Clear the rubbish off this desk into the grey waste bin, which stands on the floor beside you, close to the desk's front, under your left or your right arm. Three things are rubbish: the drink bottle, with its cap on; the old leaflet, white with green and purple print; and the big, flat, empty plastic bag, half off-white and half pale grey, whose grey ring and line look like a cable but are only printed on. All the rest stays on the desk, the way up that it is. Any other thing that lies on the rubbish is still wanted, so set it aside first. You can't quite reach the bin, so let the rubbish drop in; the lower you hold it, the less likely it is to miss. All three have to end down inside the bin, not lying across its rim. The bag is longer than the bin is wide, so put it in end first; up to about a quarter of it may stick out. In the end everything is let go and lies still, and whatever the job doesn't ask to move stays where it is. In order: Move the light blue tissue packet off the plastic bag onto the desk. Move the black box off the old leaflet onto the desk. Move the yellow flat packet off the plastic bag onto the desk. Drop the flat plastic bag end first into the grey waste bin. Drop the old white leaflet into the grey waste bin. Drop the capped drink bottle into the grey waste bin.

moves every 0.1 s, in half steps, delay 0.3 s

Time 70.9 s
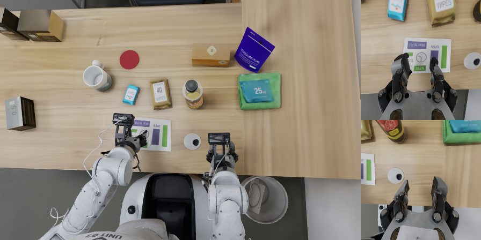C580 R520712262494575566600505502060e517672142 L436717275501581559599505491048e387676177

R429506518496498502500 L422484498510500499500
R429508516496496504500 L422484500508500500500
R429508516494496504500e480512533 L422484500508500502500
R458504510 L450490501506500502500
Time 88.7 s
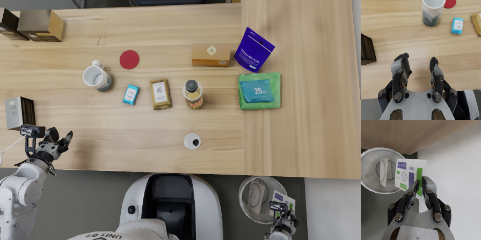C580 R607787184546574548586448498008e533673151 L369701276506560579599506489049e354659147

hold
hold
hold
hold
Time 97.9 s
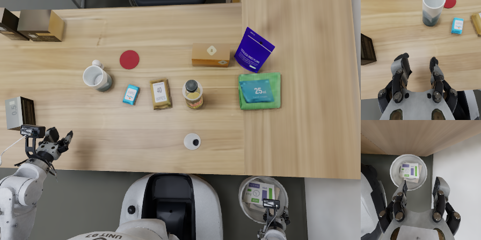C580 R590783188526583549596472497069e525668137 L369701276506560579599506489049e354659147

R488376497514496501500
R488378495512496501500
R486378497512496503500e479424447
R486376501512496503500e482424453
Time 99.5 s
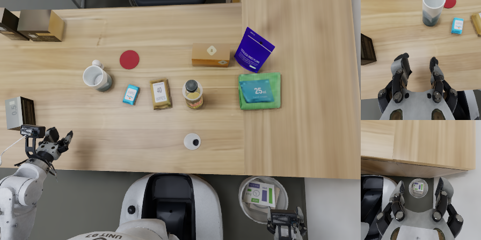C580 R571707209507568573599485504084e511634108 L369701276506560579599506489049e354659147

R479482553
R477482553502494502500
R473482561500494504500
R466474576504492504500
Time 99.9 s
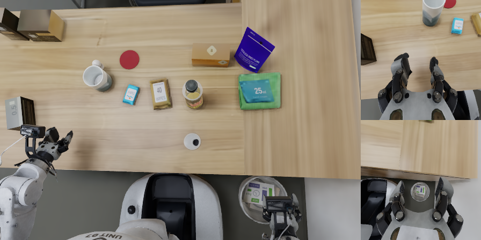C580 R566703220503568573599487507084e515639110 L369701276506560579599506489049e354659147

R475480553504494502500
R475480549502496502500
R469480558500496504500
R460472572504492504500
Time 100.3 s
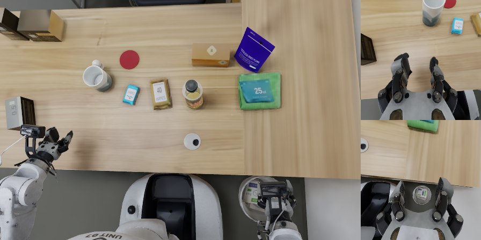C580 R561701231499568574599490511084e521645114 L369701276506560579599506489049e354659147

R473478552504494502500
R470480548504496502500
R465480554502496504500
R457472566502492504500
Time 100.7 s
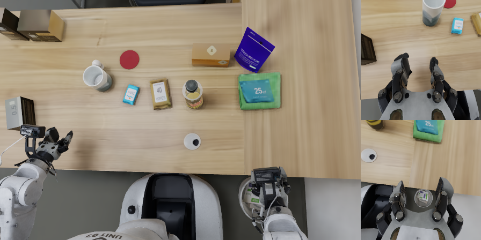C580 R556697241496567574599492513084e527651119 L369701276506560579599506489049e354659147

R471478550502494502500
R468476548504494502500
R461476552502494504500
R453472561502494504500
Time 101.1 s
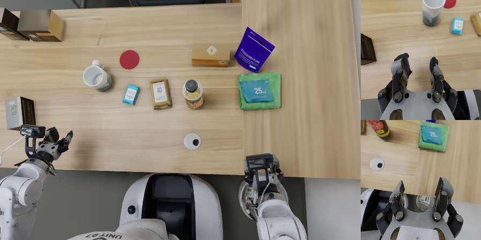C580 R550694251492567574599494516084e532657126 L369701276506560579599506489049e354659147

R466478544502496502500
R466478544504494502500
R458478548502494504500
R451472557502494504500
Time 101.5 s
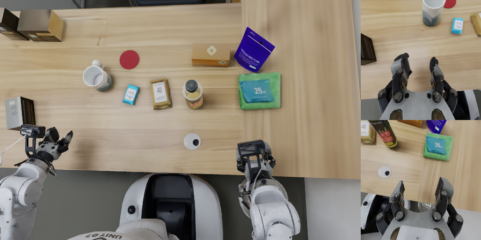C580 R542691261488566574598496519084e537663136 L369701276506560579599506489049e354659147

R466478542e525514551
R464478540502496502500e523512551
R456478542500494502500
R447470553502492504500
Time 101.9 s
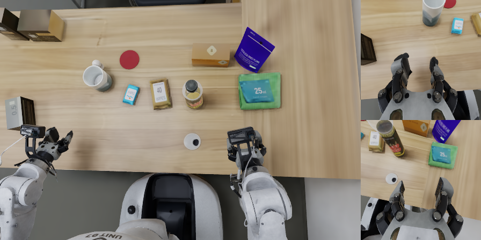C580 R535687270484566574598499522084e541668146 L369701276506560579599506489049e354659147

R464478538
R464478536502496502500
R454478540502496502500
R444470549504494504500e518502573
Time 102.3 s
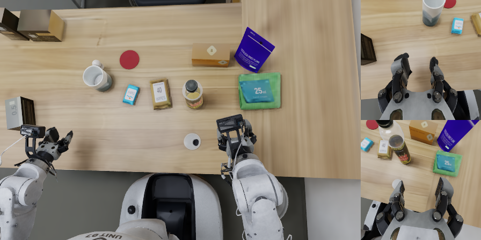C580 R526683278480565573597501525084e544670158 L369701276506560579599506489049e354659147

R460478534e523494553
R464480534500496502500
R452478539500496502500
R446470545502494504500
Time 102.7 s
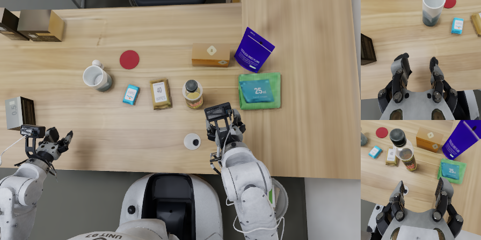C580 R517679285477564574596503528084e545672169 L369701276506560579599506489049e354659147

R458478532502496504500e507492552
R467482528502498502500e514488545
R471484526502496500500
R473484523
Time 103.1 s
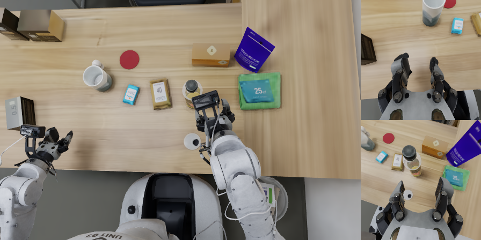C580 R508675292473563573595505531084e545672181 L369701276506560579599506489049e354659147

R477488519500498502500
R481490515e513486527
R485490513e521482523
R491492511502498500500
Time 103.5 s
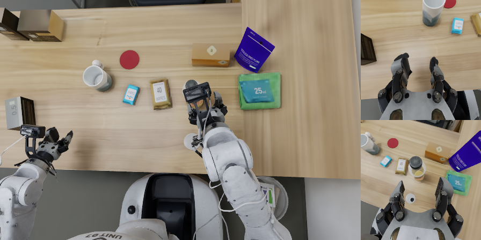C580 R503673297472562573594505532084e546671188 L369701276506560579599506489049e354659147

R489494511
R490494509
R488492509e513486519
R492494506e519482515
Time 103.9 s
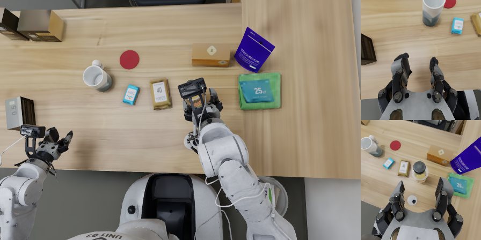C580 R500671299470562573594506533084e547669192 L369701276506560579599506489049e354659147

R498498504
hold
hold
hold
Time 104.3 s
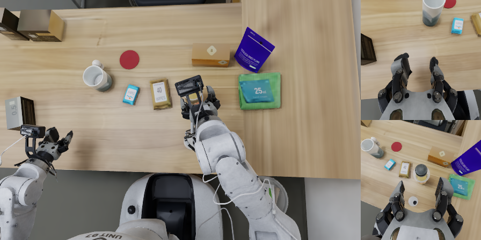C580 R498670301470562573594507534084e549667195 L369701276506560579599506489049e354659147

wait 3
R495514518
R490526533
R488530531
R491518517
R491514515e503494510
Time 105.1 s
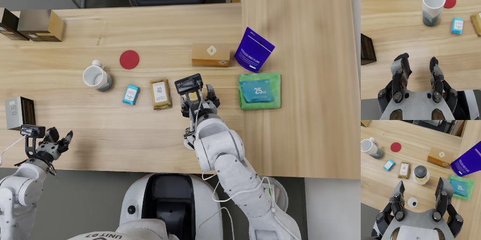C580 R497672303470562573594506533084e548667196 L369701276506560579599506489049e354659147

R491514517e503494512
R495516516
R495512512
R493510510
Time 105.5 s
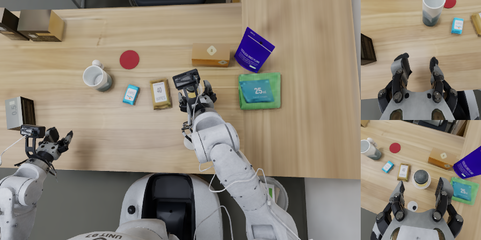C580 R496676307470562573594506533084e547667198 L369701276506560579599506489049e354659147

R493508510
R493510510
R493508512
R494506506
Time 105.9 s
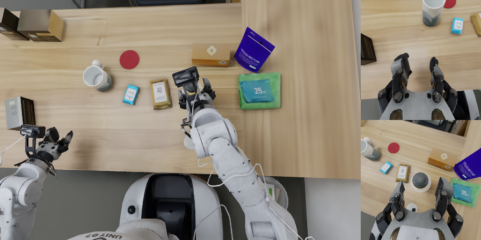C580 R495679310470562573594506533084e546667199 L369701276506560579599506489049e354659147

R496500502500498502460
R496500500500498502460
R498500500500500500460
R498500500500500500460
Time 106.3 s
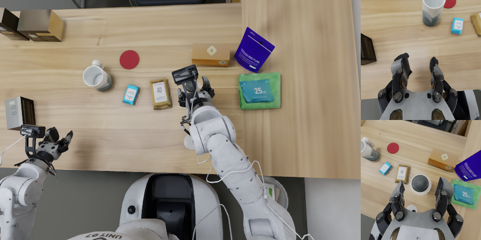C580 R494680312470562573594506533078e545667200 L369701276506560579599506489049e354659147

R498500498500500500460
R498500498498500500460
R498500498500500500460
hold
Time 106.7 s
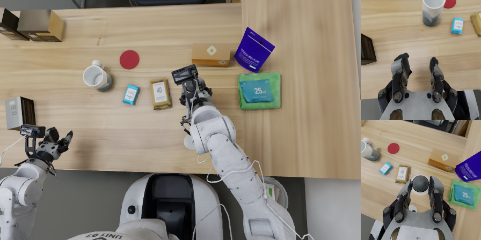C580 R494680312470562573594506534043e545667200 L369701276506560579599506489049e354659147

hold
hold
hold
R513484489
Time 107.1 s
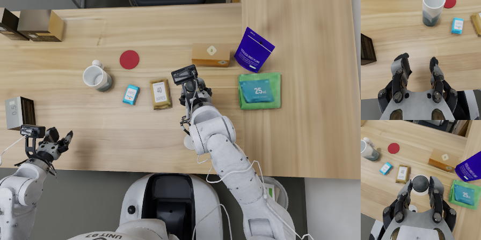C580 R494680312470562573594506534043e545667200 L369701276506560579599506489049e354659147

R529468478
R549458471500504500490
R556460467500506500490
R558464463500508498490
R541476478
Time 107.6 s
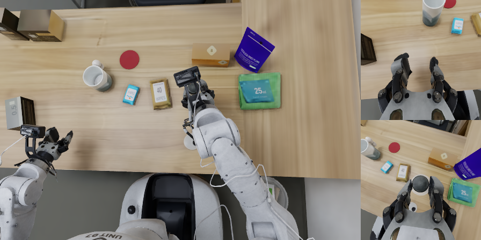C580 R497677308469562572594507534043e548666198 L369701276506560579599506489049e354659147

R541488474502506500490e538478470
R552494463500508500490e548474453
R568494456500510498490
R547494472500508498490
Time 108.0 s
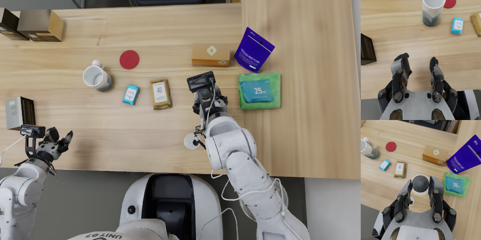C580 R506671302472563573595507530043e554664193 L369701276506560579599506489049e354659147

R546496470500508498490
R554496463500510500490
R566498456500512500490
R548500469500508498490e524476453
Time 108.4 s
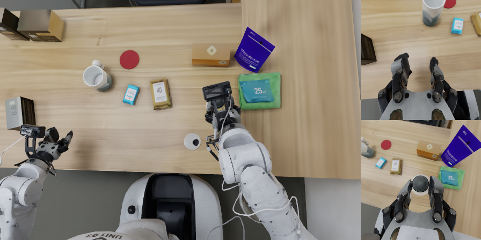C580 R516671295477563574597507524043e561660184 L369701276506560579599506489049e354659147

R546500468500508498490e519476451
R556496461500510498490
R564498455498512500490
R546498470498508500490
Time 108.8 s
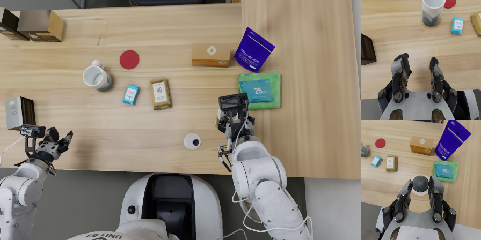C580 R526670287481563575598508518043e565657173 L369701276506560579599506489049e354659147

R544500468500508500490
R552498459500510500490
R560502451498512500490
R542500466500508500490
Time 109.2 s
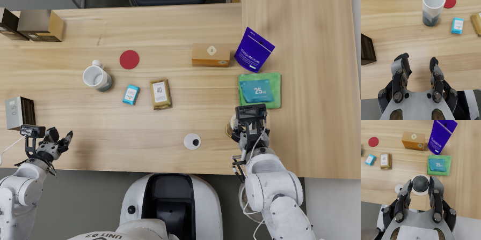C580 R537670280486564575599508512043e564655162 L369701276506560579599506489049e354659147

R542500466500508500490
R550500457500510500490
R559502449498514500490
R542502464498510500490
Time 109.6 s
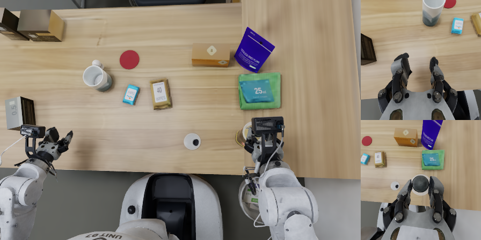C580 R546671272491565576600508506043e560656151 L369701276506560579599506489049e354659147

R540500464500508500490
R546500454500508500490
R557502447500512500490e463488446
R542502462500510500490e478486461
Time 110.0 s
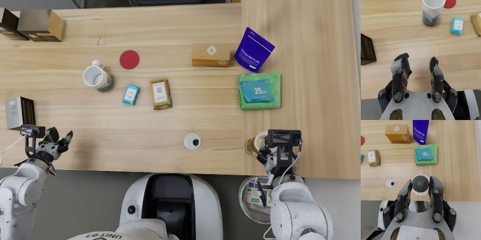C580 R555671263495565576600508499043e554656142 L369701276506560579599506489049e354659147

R538504458500510498490
R539504448500510500490
R545504438498512500490
R534502456498510500490
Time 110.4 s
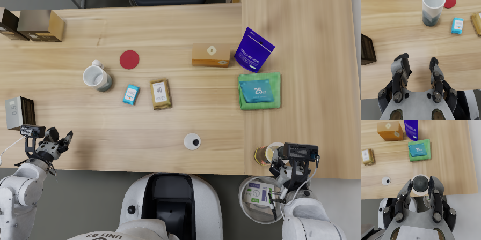C580 R564672254500566576599508493043e547655133 L369701276506560579599506489049e354659147

R528502454500510500490
R529504444500510500490
R536508432498512500490
R526504453500508498490
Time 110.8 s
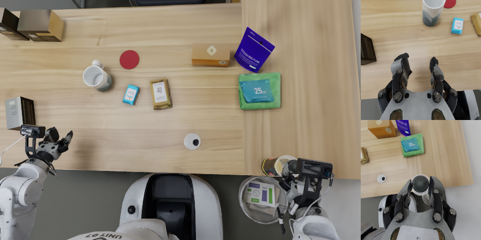C580 R571673244505566575599509486043e539653126 L369701276506560579599506489049e354659147

R525504451500510498490
R527506441500510500490
R530510428498512500490
R525508449498510500490
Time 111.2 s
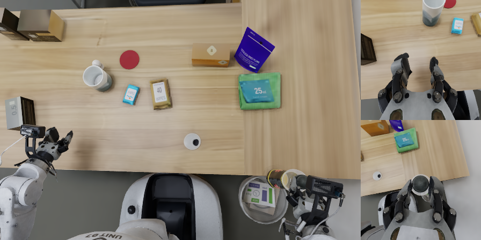C580 R576674233509567574598508480043e529651120 L369701276506560579599506489049e354659147

R525508449498510500490
R527510443500510500490
R532514428498514500490e455460474
R523510449500510500490e475460477
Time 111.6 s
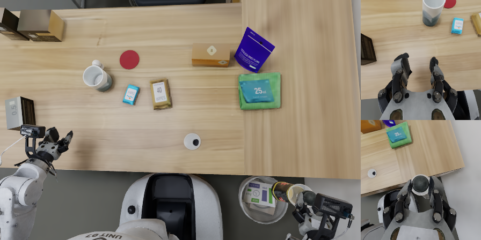C580 R581676221514567573596508474043e519648115 L369701276506560579599506489049e354659147

R521518449498510500490
R525524443498512500490
R531530432498514500490
R522520453498510500490e483468487
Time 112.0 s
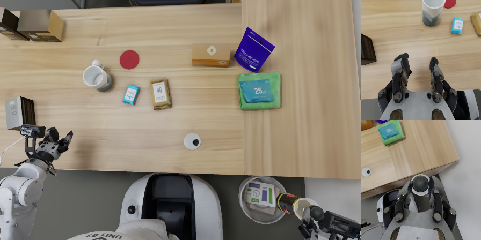C580 R586678210519568571594508467043e512642112 L369701276506560579599506489049e354659147

R518530459498510500490e489468487
R518546457498510500490
R519556449498514502490
R512536467500512502490
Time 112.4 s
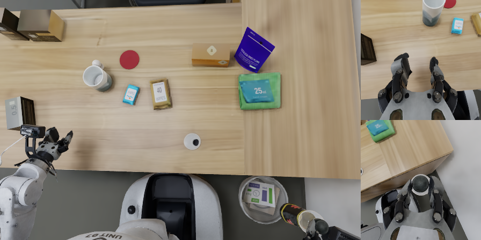C580 R590683200525568569591508460043e506639110 L369701276506560579599506489049e354659147

R509542478500510502490e496490496
R511556479500512500490e500494498
R509574472496512502490
R503548484500508502490
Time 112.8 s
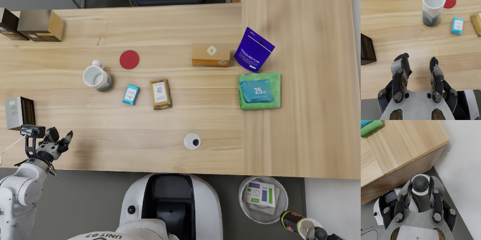C580 R593692192530569566588508453043e503638110 L369701276506560579599506489049e354659147

R502550492500508500490
R504562496500510500490
R502576496500512502490e503524512
R502552500502510502490e508510504
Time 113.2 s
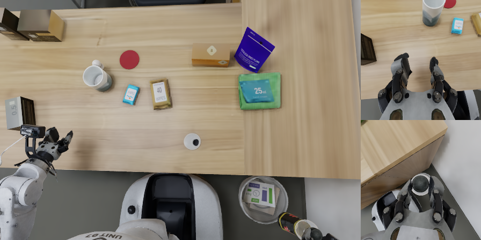C580 R595703187534570563584507447043e502639111 L369701276506560579599506489049e354659147

R498552502500506502490
R500562504500508500490
R500576504500510500490
R498552506500506500490
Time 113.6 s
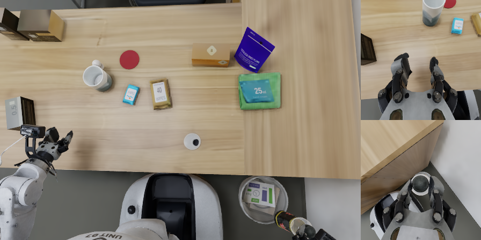C580 R595715185538570560580507440043e502643113 L369701276506560579599506489049e354659147

R498552504500506502490
R502562504500508500490e515522513
R500576504500508500490e519526517
R498554504
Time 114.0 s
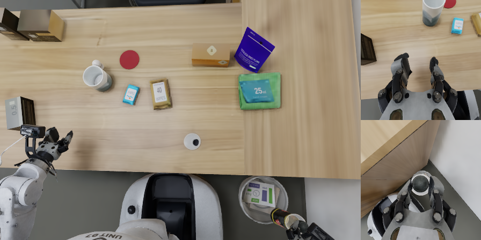C580 R595728185542571557577506436043e502649116 L369701276506560579599506489049e354659147

R500554504500504502490
R504562504500506500490
R500574506
R500552506500504500490
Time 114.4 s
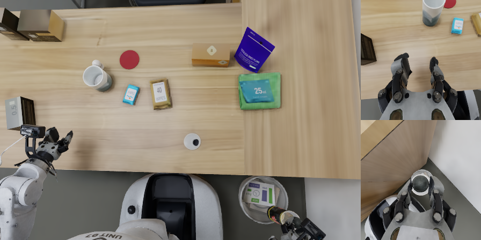C580 R595740185544571555573506432043e504653119 L369701276506560579599506489049e354659147

R502552506
R504562506
R500576504
R500554504502502500490
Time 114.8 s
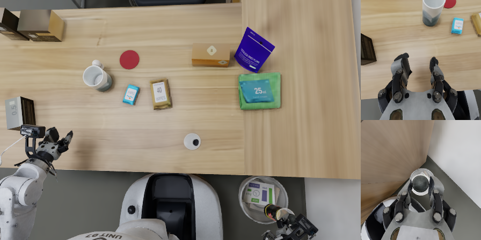C580 R595752184546572553571506430043e506659124 L369701276506560579599506489049e354659147

R502552506
R504562506
R502574504
R500552504
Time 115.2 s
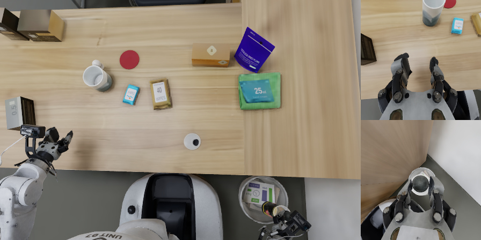C580 R595764184547571552570506429043e510664129 L369701276506560579599506489049e354659147

R502552506
R504556506
R502556506
R502546506
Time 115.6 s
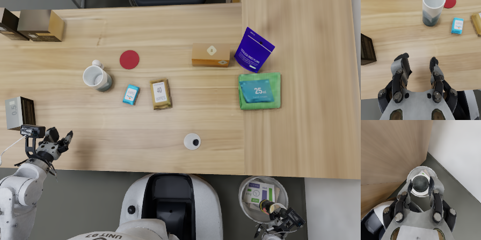C580 R595777184547571552570506429043e514669136 L369701276506560579599506489049e354659147

R504534506
R504528506
R504522504
R502518504
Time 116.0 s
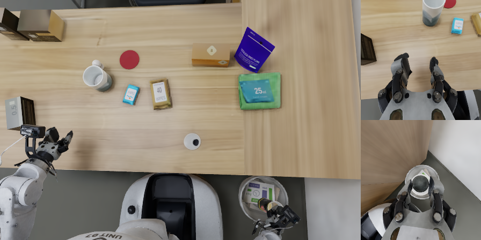C580 R595787184547571553570506429043e520673143 L369701276506560579599506489049e354659147

R502514504
R504514506
R504514506
R504512506
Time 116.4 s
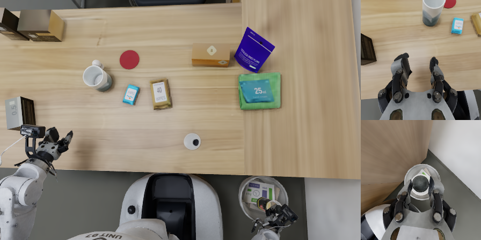C580 R595791184547571552570506429043e523675149 L369701276506560579599506489049e354659147

R504508504
R504502504
R504498504
R504498504
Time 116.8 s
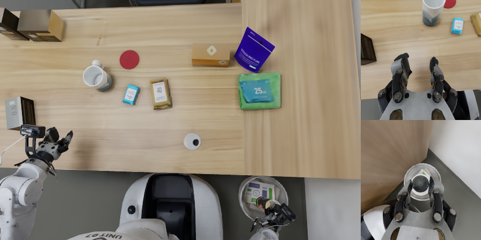C580 R595794184547571552570506429043e526676153 L369701276506560579599506489049e354659147

R504498504
R504498504
R504498504
R502498504
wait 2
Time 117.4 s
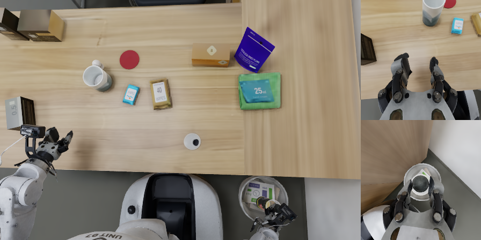C580 R595794185547571553570506429043e527676154 L369701276506560579599506489049e354659147

hold
hold
R500502498498500502538
R500500498498500500538
